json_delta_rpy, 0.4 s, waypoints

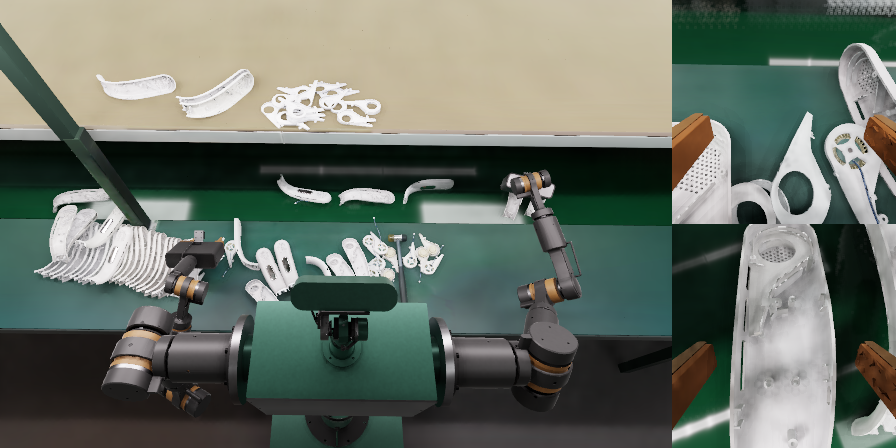R 658 -625 43, 46 -18 -87, -34 -94 1, 67. L 425 423 75, 78 -2 -62, -1 -100 2, 72. Camera -169 13 1187, 51 0 -86, 1 -100 1

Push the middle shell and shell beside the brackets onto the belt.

{"right": {"position": {"x": -30.0, "y": 61.2, "z": 34.5}, "rotation": {"roll": 0.0, "pitch": -0.7, "yaw": 4.1}}}
